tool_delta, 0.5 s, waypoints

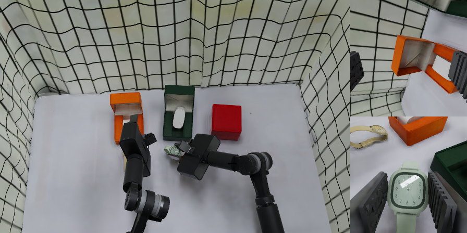R 3 1153 439, -69 62 38, 48 0 88, 34. L -112 1029 467, -2 46 89, 27 86 -44, 75. Camera 1232, 0 90 44, 100 0 0

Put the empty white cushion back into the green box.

R490499508500500500466 L500500500500500500498
